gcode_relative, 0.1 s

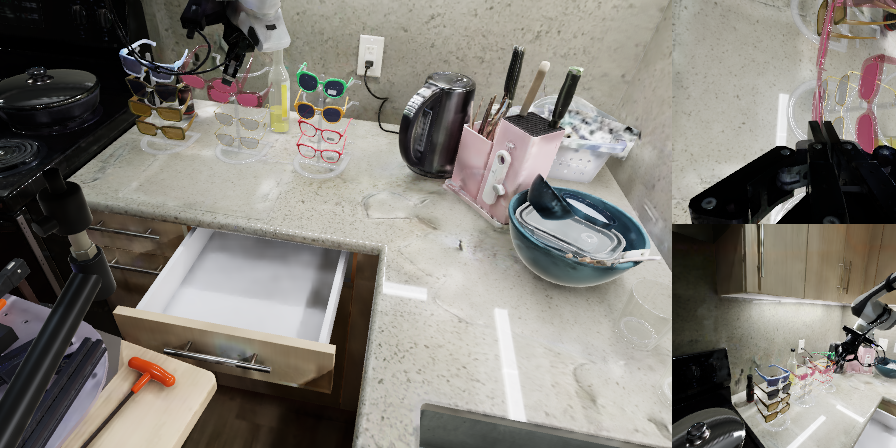R 631 -114 268, 24 49 -84, 91 20 37, 5. Camera -165 -603 613, 75 22 -63, 32 -95 5

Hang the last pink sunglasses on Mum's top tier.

G91 G1 X2.6 Y0.2 Z0.5 A0.0 B0.1 C-0.2 S0.3
